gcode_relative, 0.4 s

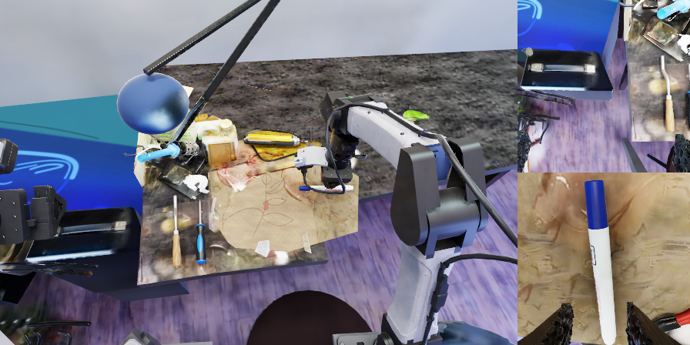R 388 -173 53, -2 0 -100, 99 -13 -2, 36. L 209 364 313, 58 6 -82, 5 -100 -4, 94. Camera -1 32 709, 54 -3 -84, -5 -100 0

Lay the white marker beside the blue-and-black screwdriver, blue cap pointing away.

T1 G91 G1 X0.1 Y0.0 Z-9.2 A0.2 B0.5 C-0.3 S36.5
